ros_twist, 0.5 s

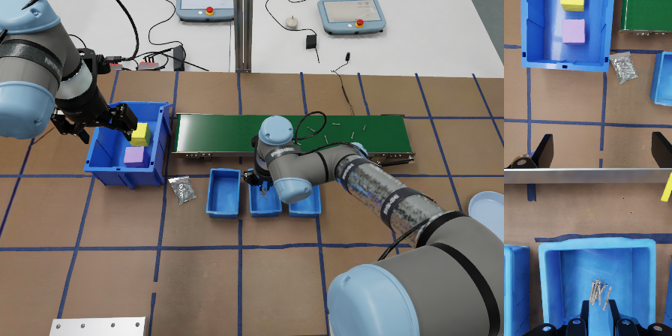R 493 -83 -20, 0 0 -100, 1 -100 0, 20. L 461 277 306, 1 -1 -100, 6 -100 1, 88. Camera 77 -17 915, 46 -3 -89, -1 -100 2

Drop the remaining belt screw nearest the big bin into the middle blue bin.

right_twist: {linear: {x: 0.050, y: -0.007, z: 0.082}, angular: {x: 0.00, y: 0.00, z: 0.00}}
right_gripper: {position: 0.020}
left_twist: {linear: {x: 0.000, y: 0.000, z: 0.000}, angular: {x: 0.00, y: 0.00, z: 0.00}}
left_gripper: {position: 0.088}
